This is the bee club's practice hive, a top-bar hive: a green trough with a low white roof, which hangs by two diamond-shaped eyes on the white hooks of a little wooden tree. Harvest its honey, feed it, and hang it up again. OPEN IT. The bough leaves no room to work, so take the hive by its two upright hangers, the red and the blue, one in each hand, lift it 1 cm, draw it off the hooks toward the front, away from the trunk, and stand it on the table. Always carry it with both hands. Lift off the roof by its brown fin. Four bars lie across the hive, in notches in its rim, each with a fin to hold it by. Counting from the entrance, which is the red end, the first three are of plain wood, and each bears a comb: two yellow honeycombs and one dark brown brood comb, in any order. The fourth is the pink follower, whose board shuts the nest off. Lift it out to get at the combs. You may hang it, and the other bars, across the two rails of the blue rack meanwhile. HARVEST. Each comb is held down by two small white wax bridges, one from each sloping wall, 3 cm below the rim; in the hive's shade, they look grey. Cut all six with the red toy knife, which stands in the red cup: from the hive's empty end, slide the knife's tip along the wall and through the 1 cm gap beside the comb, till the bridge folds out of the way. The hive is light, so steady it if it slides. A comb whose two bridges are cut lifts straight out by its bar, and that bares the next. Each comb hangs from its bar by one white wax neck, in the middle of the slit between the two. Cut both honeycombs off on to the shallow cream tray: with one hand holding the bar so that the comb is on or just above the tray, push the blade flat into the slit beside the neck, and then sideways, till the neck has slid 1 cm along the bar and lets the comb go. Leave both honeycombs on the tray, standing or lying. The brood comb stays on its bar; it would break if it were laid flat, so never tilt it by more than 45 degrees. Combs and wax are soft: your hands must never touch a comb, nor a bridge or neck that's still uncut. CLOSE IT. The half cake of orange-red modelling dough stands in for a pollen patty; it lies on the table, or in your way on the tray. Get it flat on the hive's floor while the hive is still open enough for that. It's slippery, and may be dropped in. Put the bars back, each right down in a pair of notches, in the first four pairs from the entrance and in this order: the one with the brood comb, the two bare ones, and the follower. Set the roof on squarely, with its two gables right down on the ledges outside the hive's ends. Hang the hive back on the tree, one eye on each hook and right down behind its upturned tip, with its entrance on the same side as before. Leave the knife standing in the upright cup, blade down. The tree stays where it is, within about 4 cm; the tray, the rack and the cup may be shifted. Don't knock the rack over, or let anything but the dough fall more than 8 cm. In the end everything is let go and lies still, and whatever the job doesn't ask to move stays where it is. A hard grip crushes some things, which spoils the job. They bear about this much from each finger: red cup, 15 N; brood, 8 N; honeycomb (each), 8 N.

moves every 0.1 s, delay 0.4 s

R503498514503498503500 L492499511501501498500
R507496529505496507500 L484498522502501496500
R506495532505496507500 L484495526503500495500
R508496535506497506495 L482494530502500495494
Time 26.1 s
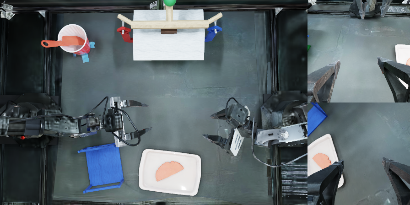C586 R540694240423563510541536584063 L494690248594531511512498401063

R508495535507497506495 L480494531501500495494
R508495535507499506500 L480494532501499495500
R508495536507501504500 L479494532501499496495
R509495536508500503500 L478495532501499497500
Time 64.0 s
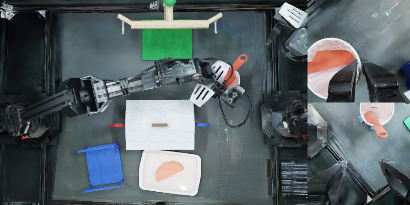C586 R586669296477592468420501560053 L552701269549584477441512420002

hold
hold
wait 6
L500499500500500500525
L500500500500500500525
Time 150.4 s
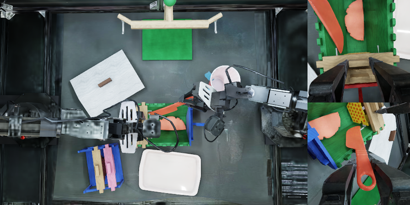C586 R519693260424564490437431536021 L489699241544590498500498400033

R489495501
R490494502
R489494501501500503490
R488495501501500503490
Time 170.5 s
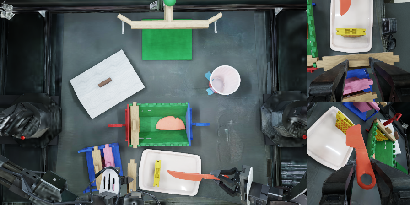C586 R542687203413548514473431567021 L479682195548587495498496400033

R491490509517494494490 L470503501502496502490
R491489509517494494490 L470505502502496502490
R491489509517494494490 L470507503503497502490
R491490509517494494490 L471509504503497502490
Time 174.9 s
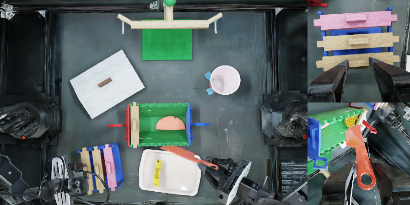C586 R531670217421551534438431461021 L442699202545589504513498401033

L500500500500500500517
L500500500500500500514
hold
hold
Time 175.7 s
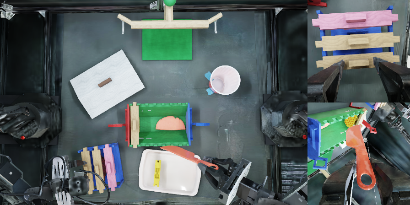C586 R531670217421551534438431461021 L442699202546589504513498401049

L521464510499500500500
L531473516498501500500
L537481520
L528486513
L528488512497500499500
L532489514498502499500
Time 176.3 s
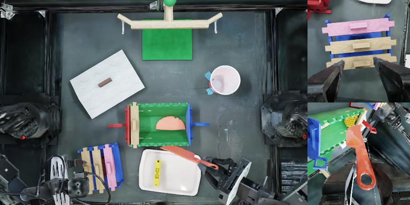C586 R531670217421551534438431461021 L446691206544590505510501400049

L539488520498501499500
L530489515
L530489514498500499500
L533489515498502499500
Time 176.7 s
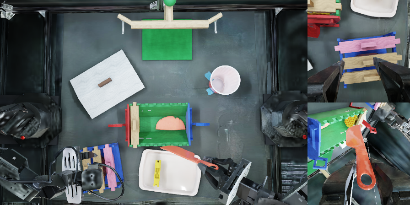C586 R531670217421551534438431461021 L454688211544590504508500400049

L539488521
L531489516498500498500
L526493519498501498500
L525497525498502498500
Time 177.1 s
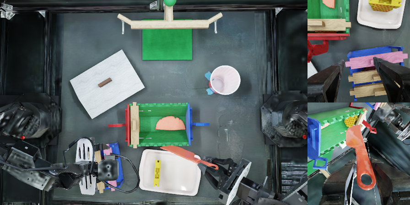C586 R531670217421551534438431461021 L464686217543590503505500400049

L527497531498500498500
L522496525498499498500
L516498519498500497500
L512501516498500497500
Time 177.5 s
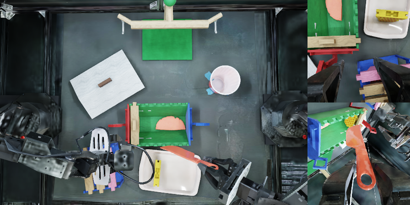C586 R531670217421551534438431461021 L473686224542591501502500400049

L510502515498500498500
L507504514
L505503512
L504503510
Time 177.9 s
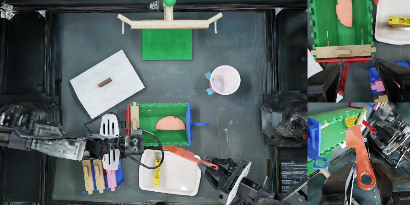C586 R531670217421551534438431461021 L479688233543591500501500400049

L504502509
L503502509
L503503509
L504502508
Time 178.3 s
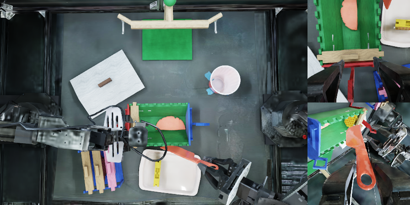C586 R531670217421551534438431461021 L481689237542591499501499400049

L503500506
L502498504
L502497503
L502497502
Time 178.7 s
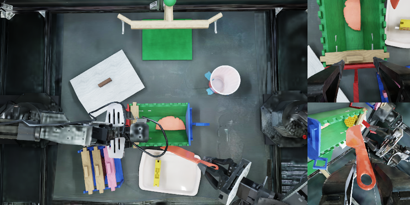C586 R531670217421551534438431461021 L481691239542591499501499400049

L502497502
L501497502
L501497501
L501497501
L500498500
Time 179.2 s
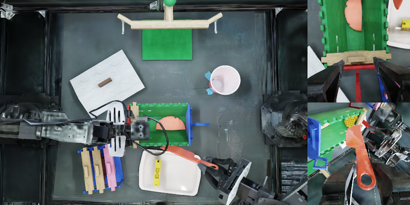C586 R531670217421551534438431461021 L482692240543590499501499400049

hold
hold
hold
hold
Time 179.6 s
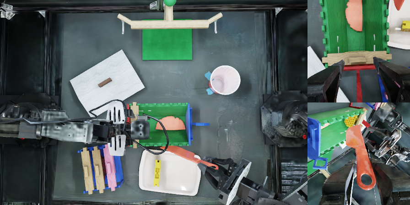C586 R531670217421551534438431461021 L482691241543590499501498400049

hold
R490510505 L500506500500501500500
R480520510501500499490 L500511500
R483520511 L500510500
R486523513 L500511501
R488523511 L499512501
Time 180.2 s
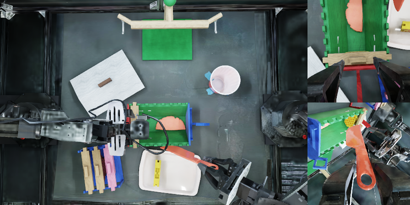C586 R530670216421551534439431461021 L482691241544590499501498400049

R488524511501500498490 L499513502
R490521511 L500511501
R493519509 L500510501
R495517509 L500509502
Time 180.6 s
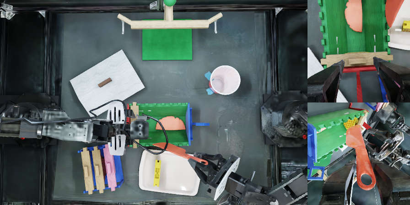C586 R524677219421551534439431461021 L482694241544590499501498400049

R497514507 L500509501
R499513507 L500508501
R499512506 L499507501
R499513507 L499508501
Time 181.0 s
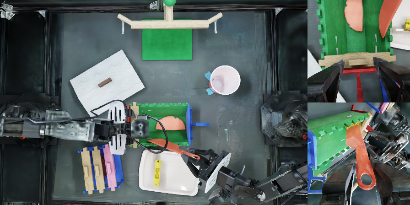C586 R520682222421552534438431462021 L482696241544590499501498400049

R499512507 L499508501
R500510507 L499507501
R501508505 L500505501
R502506504 L499504501
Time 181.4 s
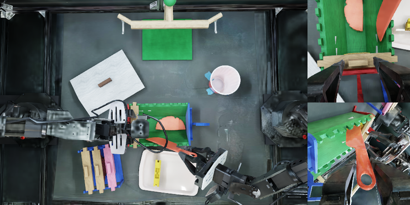C586 R519684223421551534439431461021 L482698241544590499501498400049

R503505503 L499504501
R503505503 L499503501
R503505503 L499503501
R502504503 L500503501
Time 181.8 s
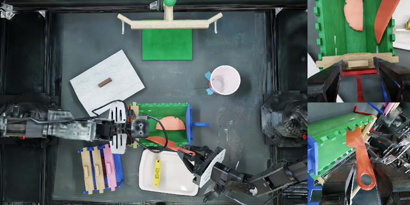C586 R518686223421551534438431461021 L482699241544590499501498400049

R501503502 L500502501500501500460
R500502502 L500501500500501500460
L500500500500500500465
L500500500500500500468
L500500500500500500468
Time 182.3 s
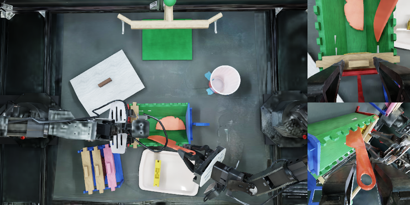C586 R518687224422552534438432461021 L482700241544590499500498400042

L500500500500500500468
hold
hold
hold
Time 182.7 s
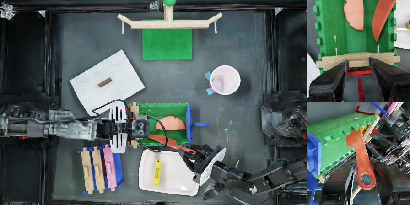C586 R518687224422552535438432461021 L482700241544590499500498400033

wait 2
R499502501500498499490
R497503503500497498490
R497504504501497498490
R496503504501497499490
R496503503501497499490
R496503503501497498490
R495504503
R494504501501498499490
